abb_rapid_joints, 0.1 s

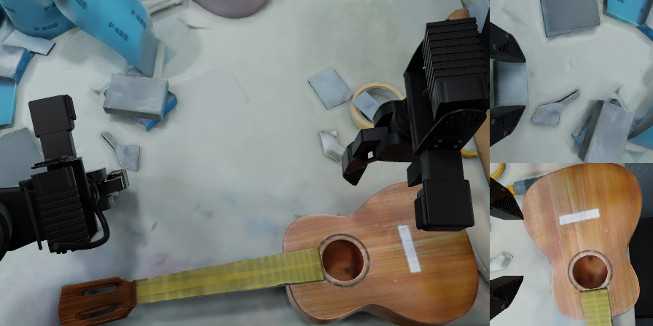R joints -96 -54 102 -110 9 -27 77, 388 -156 151, 2 0 -100, 9 100 1, 71. L joints -25 55 -38 -116 111 34 73, 450 250 45, 48 9 -87, 18 -98 0, 56. Camera 133 39 781, 42 -3 -91, -6 -100 0
T_ROB_R: MoveAbsJ [-96.1,-54.3,101.7,-110.3,9.1,-27.2,77.4], vmax, fine, tool0;
T_ROB_R: g_MoveTo 70.7;
T_ROB_L: MoveAbsJ [-24.5,54.9,-38.4,-116.4,111.3,34.0,73.2], vmax, fine, tool0;
T_ROB_L: g_MoveTo 55.9;

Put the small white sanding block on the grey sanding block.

T_ROB_R: g_MoveTo 71.9;
T_ROB_L: MoveAbsJ [-32.9,51.4,-39.8,-110.1,113.1,42.0,71.4], vmax, fine, tool0;
T_ROB_L: g_MoveTo 14.9;
